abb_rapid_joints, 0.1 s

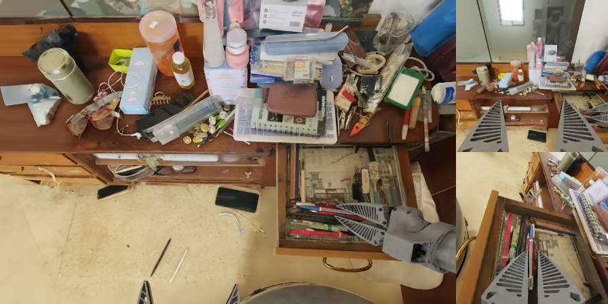R joints -54 2 4 -97 -56 14 70, 509 -38 30, 41 58 -70, 89 -7 45, 16. L joints 128 -4 -8 -164 -6 17 -5, 338 266 269, 93 2 -37, 2 -100 1, 119. Camera 370 192 717, 38 7 -92, 5 -100 -5
T_ROB_R: MoveAbsJ [-54.2,1.9,4.0,-97.3,-56.4,13.8,70.1], vmax, fine, tool0;
T_ROB_R: g_MoveTo 16.4;
T_ROB_L: MoveAbsJ [127.7,-3.6,-8.0,-163.7,-5.8,17.5,-4.7], vmax, fine, tool0;
T_ROB_L: g_MoveTo 119.1;

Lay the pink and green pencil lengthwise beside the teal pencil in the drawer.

T_ROB_R: g_MoveTo 18.3;
